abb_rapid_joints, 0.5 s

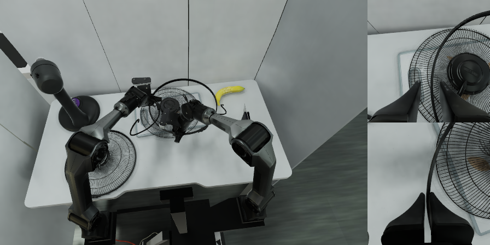R joints 37 108 -76 13 49 -45, 316 -31 120, 11 30 -95, 96 -29 2, 4. L joints -29 118 -96 21 42 -36, 484 89 160, 56 -5 -83, -9 -100 -1, 25. Camera -145 -38 940, 53 -3 -85, -10 -99 -2
T_ROB_R: MoveAbsJ [36.7,108.2,-76.2,12.6,48.6,-44.8], vmax, fine, tool0;
T_ROB_R: g_MoveTo 4.3;
T_ROB_L: MoveAbsJ [-29.4,117.6,-95.6,20.8,42.3,-36.1], vmax, fine, tool0;
T_ROB_L: g_MoveTo 25.5;

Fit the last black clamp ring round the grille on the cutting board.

T_ROB_R: MoveAbsJ [36.8,108.3,-76.2,12.8,48.3,-44.9], vmax, fine, tool0;
T_ROB_R: g_MoveTo 1.1;
T_ROB_L: MoveAbsJ [-29.6,118.3,-95.1,21.4,40.6,-37.0], vmax, fine, tool0;
T_ROB_L: g_MoveTo 25.8;
